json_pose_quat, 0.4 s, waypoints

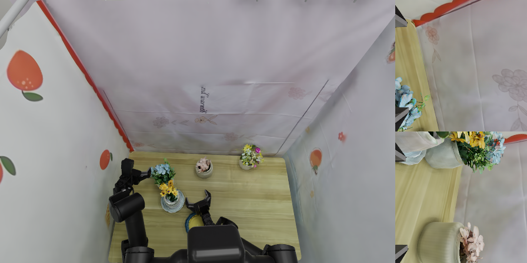R 367 50 49, 89 35 -29, 37 -93 0, 106. L 465 331 247, 80 -21 -56, -27 -96 -1, 107. Camera 59 47 1329, 49 -1 -87, -1 -100 1
{"right": {"position": [0.367, 0.050, 0.049], "rotation": [0.112, -0.788, -0.152, -0.586], "gripper": 0.106}, "left": {"position": [0.465, 0.331, 0.247], "rotation": [0.057, 0.875, -0.122, 0.465], "gripper": 0.107}}

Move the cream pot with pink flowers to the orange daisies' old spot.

{"right": {"position": [0.414, 0.021, 0.073], "rotation": [0.041, -0.819, -0.059, -0.569]}}
